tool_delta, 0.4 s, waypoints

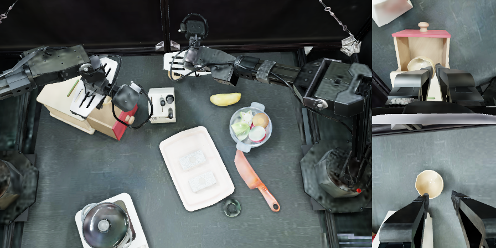R 2 937 539, -22 89 40, 98 22 5, 25. L -209 836 383, -1 100 1, -41 1 -91, 3. Camera 1007, 1 93 36, 100 -1 0

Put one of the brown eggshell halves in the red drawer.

R500501500500500500499 L494482543501502501497
